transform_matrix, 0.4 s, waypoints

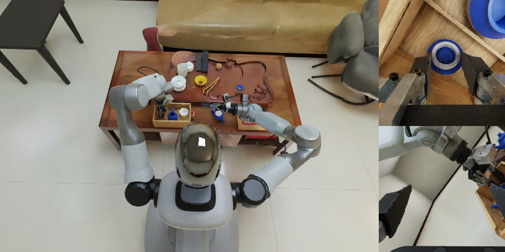R 492 -32 204, 2 99 15, 56 11 -82, 85. L 523 219 35, -2 4 -100, -82 -58 -1, 32. Camera -157 22 1176, 47 1 -88, 4 -100 1
right matrix: 0.827 0.561 0.025 0.492 -0.107 0.114 0.988 -0.032 0.552 -0.820 0.154 0.204; gripper: 0.085
left matrix: 0.577 -0.817 -0.017 0.523 -0.816 -0.577 0.042 0.219 -0.044 -0.010 -0.999 0.035; gripper: 0.032

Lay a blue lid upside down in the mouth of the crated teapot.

right matrix: 0.810 0.586 0.019 0.492 -0.072 0.068 0.995 -0.039 0.582 -0.808 0.097 0.198
left matrix: 0.580 -0.815 -0.021 0.523 -0.814 -0.580 0.037 0.219 -0.042 -0.004 -0.999 0.038; gripper: 0.024
